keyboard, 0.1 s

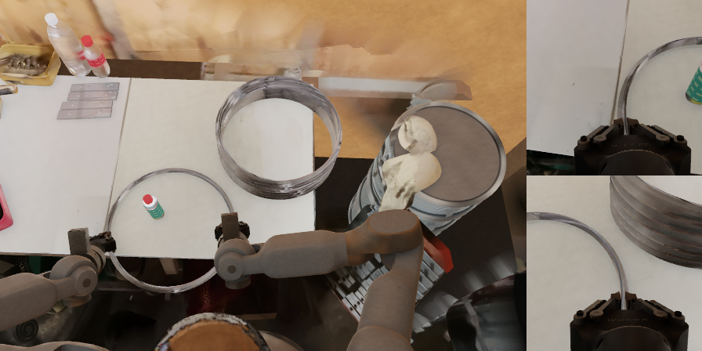R -68 1230 402, -7 81 59, 99 0 11, 8. L -417 1230 363, -7 80 59, 99 1 10, 8. Camera 1259, 2 91 40, 100 -2 0

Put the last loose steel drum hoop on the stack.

R> d4 r22 w2 x8 L> d4 r22 w2 x8
